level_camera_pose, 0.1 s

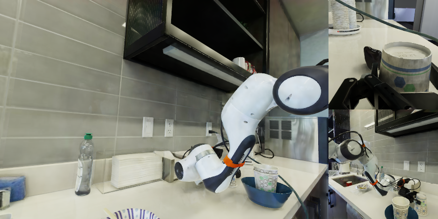R 351 211 847, 82 7 57, 57 -3 -82, 69. Camera 289, -1 -8 100, 100 -7 0
R588553462582507557557497418069

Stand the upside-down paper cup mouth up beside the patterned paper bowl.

R587556463582505557557500418069
